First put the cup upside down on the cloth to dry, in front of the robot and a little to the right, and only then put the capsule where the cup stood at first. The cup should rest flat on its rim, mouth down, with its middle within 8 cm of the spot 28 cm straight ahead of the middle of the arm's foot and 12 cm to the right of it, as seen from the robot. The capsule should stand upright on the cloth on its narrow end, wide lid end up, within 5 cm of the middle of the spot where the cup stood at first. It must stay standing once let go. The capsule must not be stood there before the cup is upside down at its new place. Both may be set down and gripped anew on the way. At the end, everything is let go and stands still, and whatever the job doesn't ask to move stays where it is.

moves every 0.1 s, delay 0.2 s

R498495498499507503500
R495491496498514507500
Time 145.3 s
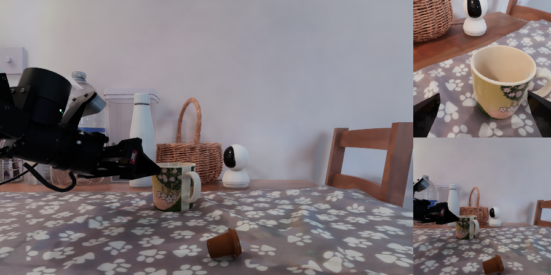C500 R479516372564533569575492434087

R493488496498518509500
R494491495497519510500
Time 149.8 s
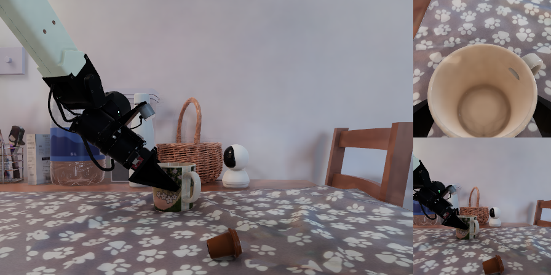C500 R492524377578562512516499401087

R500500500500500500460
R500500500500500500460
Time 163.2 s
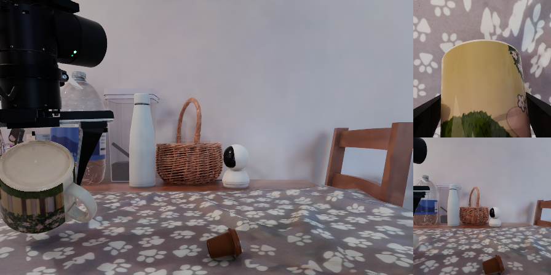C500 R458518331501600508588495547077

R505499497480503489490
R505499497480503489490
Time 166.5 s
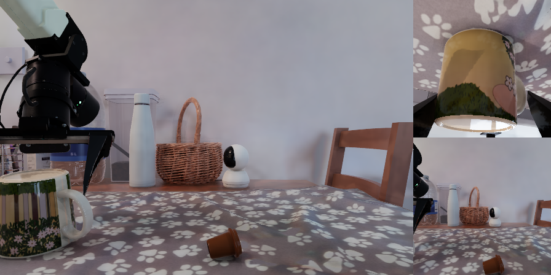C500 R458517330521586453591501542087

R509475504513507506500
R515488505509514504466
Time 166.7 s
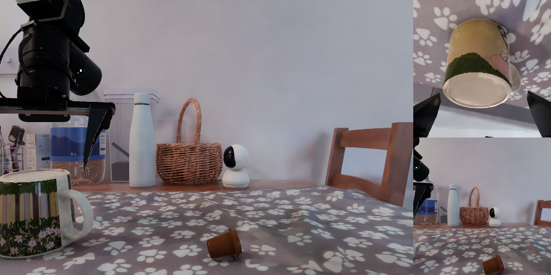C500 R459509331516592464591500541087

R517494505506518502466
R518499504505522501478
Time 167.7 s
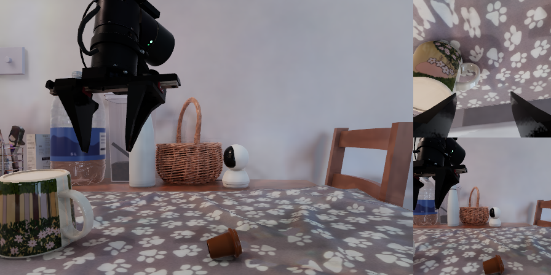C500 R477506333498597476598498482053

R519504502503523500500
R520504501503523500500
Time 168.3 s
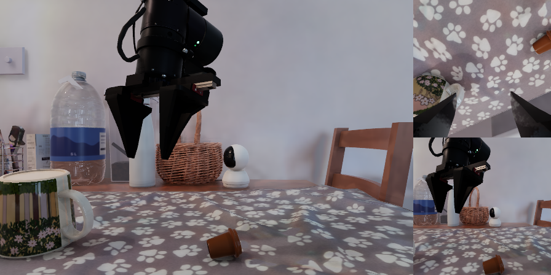C500 R489508333489598483581500442053

R521505498502523501500
R521506498502523501500
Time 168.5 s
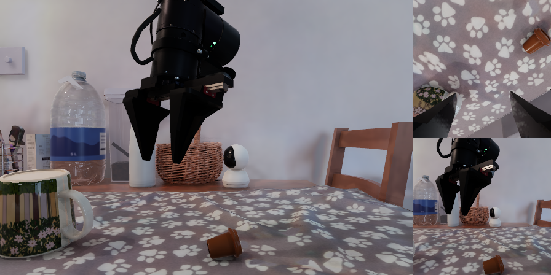C500 R493509332486598486572500431053

R521506497502523501500
R520506497502522501500
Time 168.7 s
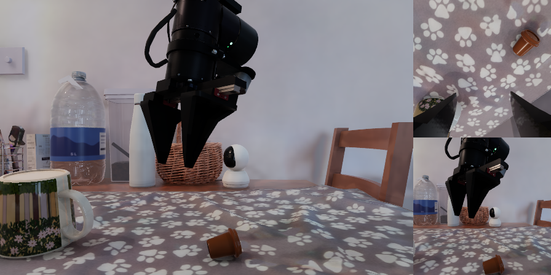C500 R497510331484598489561501421053

R520506496502521501500
R518506497501519501500
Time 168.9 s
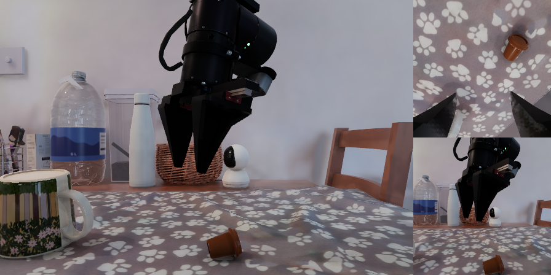C500 R502512330482598493547502412053

R517506497501517501500
R515506497501515501500
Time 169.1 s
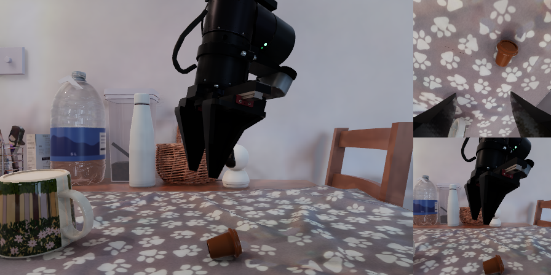C500 R505512329481598495538503408053

R514505497501513501500
R509504499501509501500
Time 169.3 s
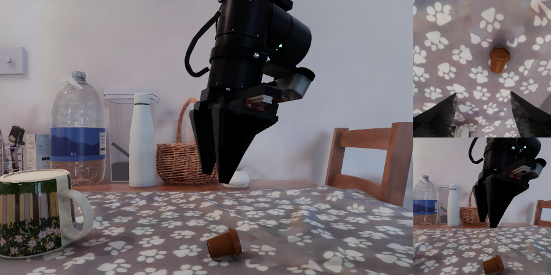C500 R508513328480598497529503404053

R507504499501507501500
R507503499501507501500
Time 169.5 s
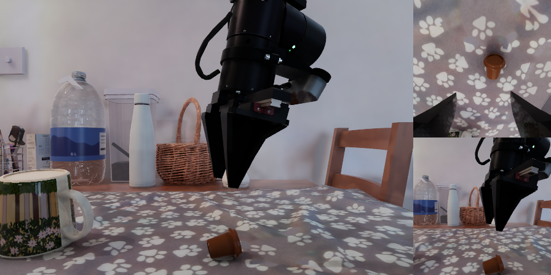C500 R511514327480598499522504402053

R507503499501507501500
R505502500501505500500
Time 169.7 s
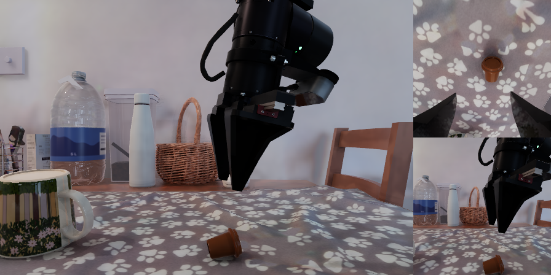C500 R512515327479598500518504402053

R505503501501503500500
R506504501501503500500
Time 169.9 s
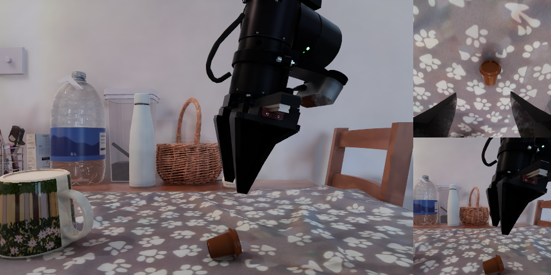C500 R513515326479598501513504401053

R507505500501504500500
R506503500500503500500
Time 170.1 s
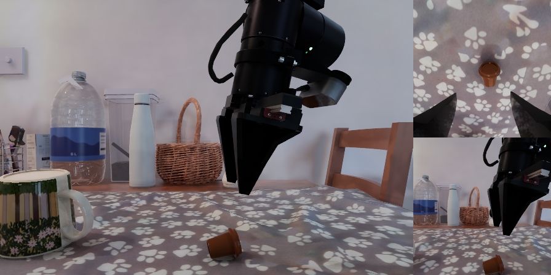C500 R514516326479598502512505401053

R504501502
hold
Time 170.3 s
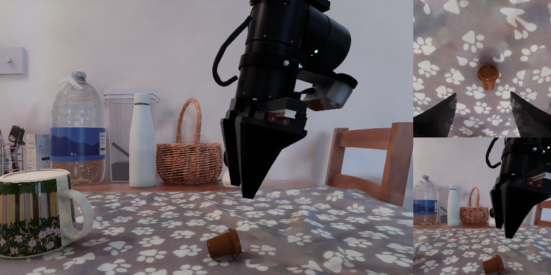C500 R515516325478598502511505401053

hold
hold
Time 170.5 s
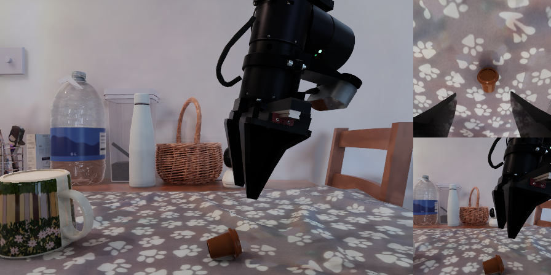C500 R516516325479598502510505401053

hold
hold
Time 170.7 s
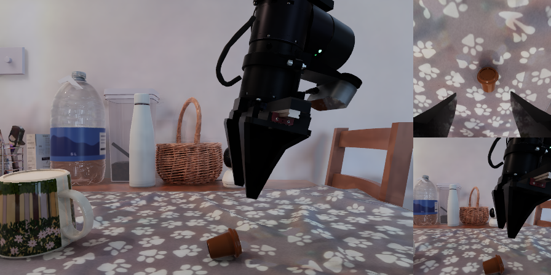C500 R516516325478598502510505401053

hold
hold
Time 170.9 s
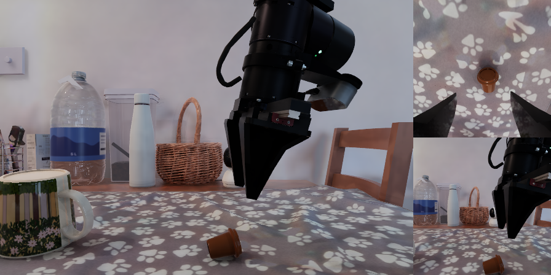C500 R516517325478598502509504401053

R500508500499500501500
R499516499498499503500
R498520498497498504500
R498519498497497504500
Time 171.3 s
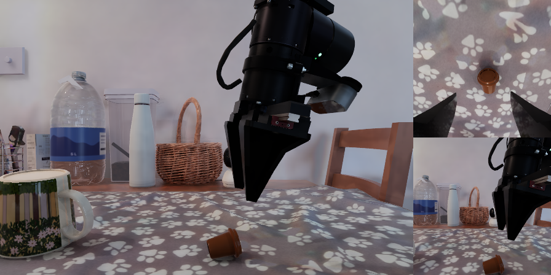C500 R515518325477597502509504401053

R498516498497497503500
R497514497497497503500
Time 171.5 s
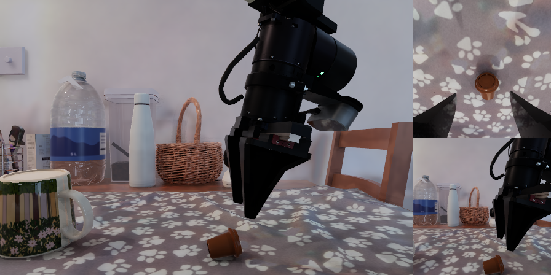C500 R515522325474597500510502400053

R497508497498497502500
R498507497
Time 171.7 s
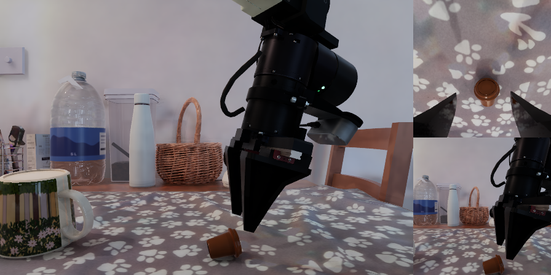C500 R514526325472596498511501401053

R498507498
R498508499
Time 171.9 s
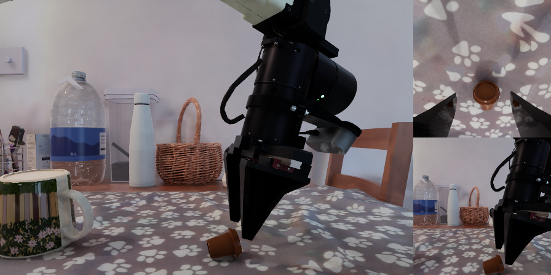C500 R514527325471596497512501401053

R499504499
R500503499
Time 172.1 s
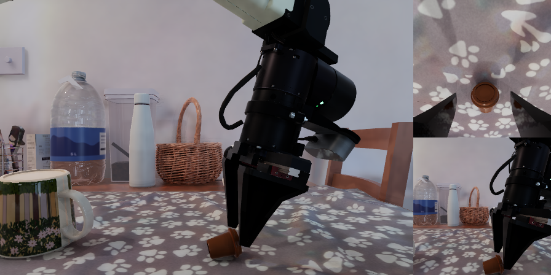C500 R513529325470595497512500401053

R501503499
R500505499
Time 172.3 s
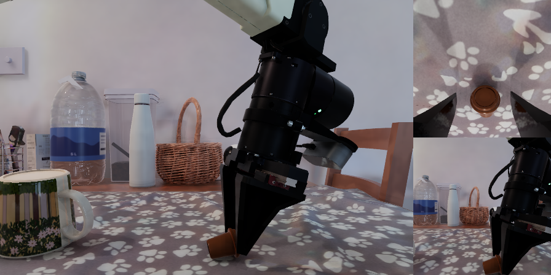C500 R513530325470595496512500401053

R500502499
hold
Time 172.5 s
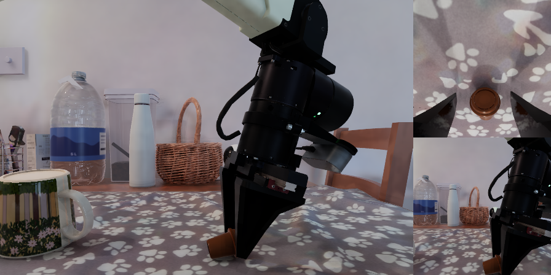C500 R512531325470595496512500401053

R501497499
R501497499
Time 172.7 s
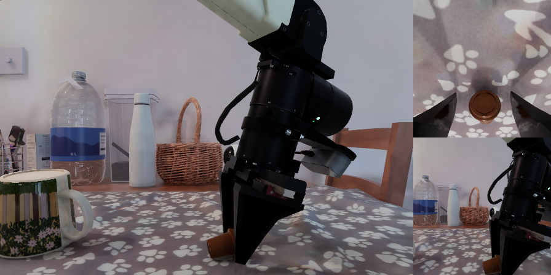C500 R512532325470595496512500401053

R501497499
R501498499
